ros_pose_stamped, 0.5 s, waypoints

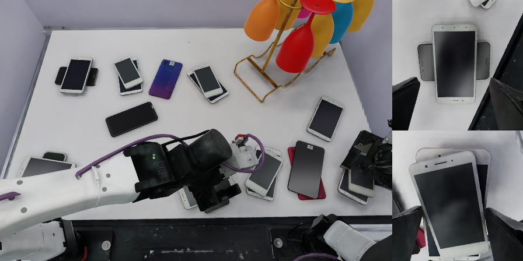R 174 -457 55, 32 -22 -92, -53 -85 2, 77. L 146 -44 106, 21 -54 -82, -93 -36 0, 90. Camera -5 -6 704, 42 -1 -91, -1 -100 1
right_pose: {position: {x: 0.1735, y: -0.4567, z: 0.0547}, orientation: {x: 0.942, y: -0.270, z: 0.189, w: 0.062}}
right_gripper: {position: 0.0766}
left_pose: {position: {x: 0.1457, y: -0.0441, z: 0.1064}, orientation: {x: 0.785, y: -0.541, z: 0.250, w: 0.169}}
left_gripper: {position: 0.0896}

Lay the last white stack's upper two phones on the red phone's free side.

right_pose: {position: {x: 0.1887, y: -0.4606, z: 0.0324}, orientation: {x: 0.942, y: -0.229, z: 0.237, w: 0.057}}
right_gripper: {position: 0.0356}
left_pose: {position: {x: 0.1457, y: -0.0440, z: 0.1063}, orientation: {x: 0.786, y: -0.540, z: 0.249, w: 0.169}}
left_gripper: {position: 0.0902}
